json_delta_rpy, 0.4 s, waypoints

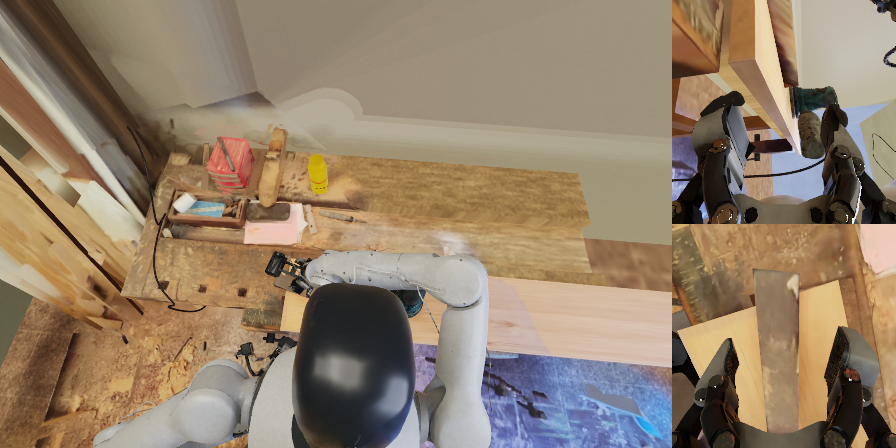R 337 151 122, 15 48 -86, 96 -28 1, 81. L 147 153 32, 88 -47 0, -6 -12 99, 62. Camera 71 17 1153, 41 2 -91, 8 -100 2

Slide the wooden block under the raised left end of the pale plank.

{"right": {"position": {"x": -1.5, "y": 14.0, "z": -5.1}, "rotation": {"roll": -0.3, "pitch": 0.4, "yaw": 0.5}}, "left": {"position": {"x": 1.8, "y": -4.4, "z": -20.8}, "rotation": {"roll": 0.1, "pitch": 0.1, "yaw": 0.0}, "grip": 0.51}}
